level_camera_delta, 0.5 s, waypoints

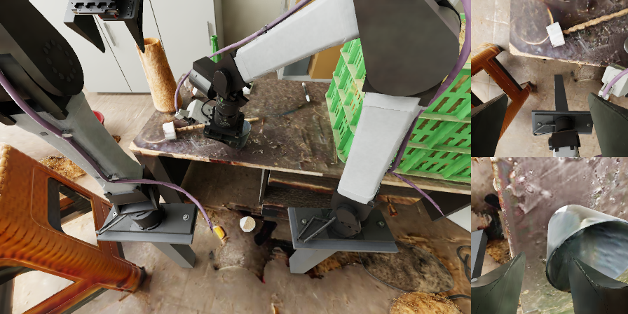R -15 405 414, -18 95 26, 16 -24 96, 44. L -255 147 456, 0 89 46, 100 1 -3, 87. Camera 917, -2 76 65, 100 2 0

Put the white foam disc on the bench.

R500498500500500501543 L500500500500500500500
